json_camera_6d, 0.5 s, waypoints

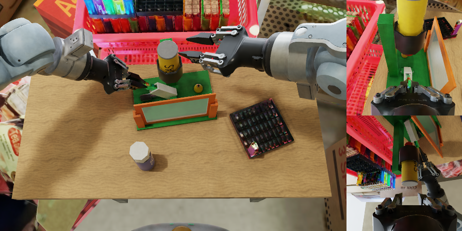R 27 -133 638, -75 -20 63, -47 83 -29, 33. L -73 -77 824, 67 17 72, 13 93 -34, 9. Camera 1364, -4 -34 -94
{"right": {"position": [0.027, -0.133, 0.638], "rotation": [0.464, 0.513, 0.722, -0.468, 0.834, -0.292], "gripper": 0.033}, "left": {"position": [-0.073, -0.077, 0.824], "rotation": [0.728, -0.324, -0.604, 0.134, 0.932, -0.338], "gripper": 0.009}}

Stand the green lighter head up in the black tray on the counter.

{"right": {"position": [0.035, -0.100, 0.615], "rotation": [0.424, 0.488, 0.763, -0.334, 0.867, -0.369], "gripper": 0.044}, "left": {"position": [-0.126, -0.082, 0.761], "rotation": [0.674, -0.221, -0.705, 0.135, 0.975, -0.176], "gripper": 0.000}}
